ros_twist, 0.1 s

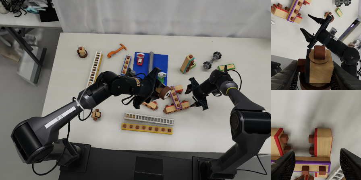R 321 -219 76, -7 26 -96, -91 -41 -4, 63. L 247 -35 306, 25 -70 -67, 67 -37 64, 43. Camera -38 35 950, 39 3 -92, 11 -99 2

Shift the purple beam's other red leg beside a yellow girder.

right_twist: {linear: {x: 0.004, y: 0.001, z: -0.013}, angular: {x: 0.00, y: 0.00, z: 0.00}}
right_gripper: {position: 0.063}
left_twist: {linear: {x: 0.000, y: 0.000, z: 0.000}, angular: {x: 0.00, y: 0.00, z: 0.00}}
left_gripper: {position: 0.000}
